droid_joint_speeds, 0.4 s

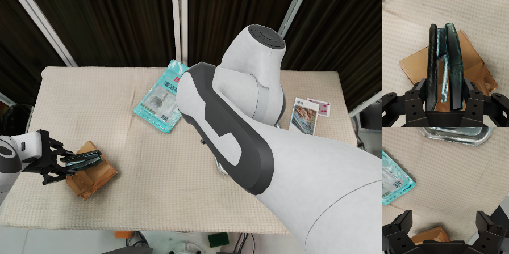R joints -6 -5 24 -132 26 123 25, 443 -29 244, -14 31 -94, -92 -39 0, 82. L joints 0 -8 27 -159 -35 142 83, 346 357 116, 13 -40 -91, -95 -32 0, 46. Camera 183 -21 892, 37 2 -93, 6 -100 1

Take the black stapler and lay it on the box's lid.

[0.00, 0.00, 0.00, 0.00, 0.00, 0.00, 0.00, 0.03, -0.07, 0.19, 0.01, 0.06, -0.24, 0.06, 0.19, 0.93]
